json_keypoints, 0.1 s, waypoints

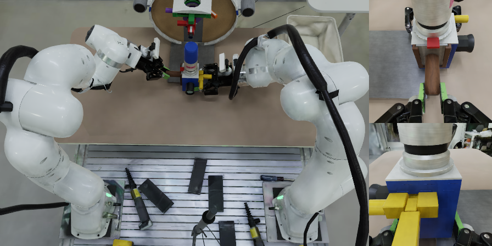R 467 3 46, 2 98 -21, 100 -2 0, 72. L 474 119 91, -2 -74 -67, -100 2 0, 24. Camera -245 18 1165, 42 2 -91, 2 -100 -1
{"right": {"points": [464.8, -113.8, 71.6, 420.6, 4.2, 46.2, 512.9, 2.6, 45.9]}, "left": {"points": [475.8, 207.4, 172.1, 451.8, 119.2, 91.2, 496.0, 118.4, 91.1]}}

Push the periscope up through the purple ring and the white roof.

{"right": {"points": [491.9, -113.6, 71.1, 468.2, 4.4, 46.5, 520.8, 3.2, 46.4]}, "left": {"points": [497.3, 208.1, 172.3, 489.6, 118.8, 91.8, 509.9, 119.4, 91.8]}}
